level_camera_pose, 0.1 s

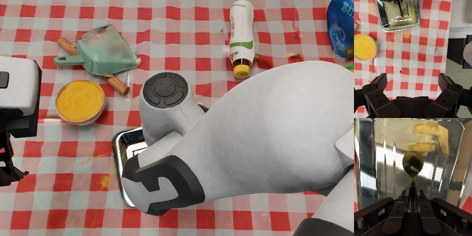R -23 827 280, -2 100 0, 33 1 -94, 9. L -241 545 204, 3 100 -1, 8 -1 -100, 85. Camera 855, 0 91 42, 100 0 0
R494707320498600500533501406009 L440636301503600499508499400085

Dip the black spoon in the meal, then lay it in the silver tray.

R495707320500600500532500405000
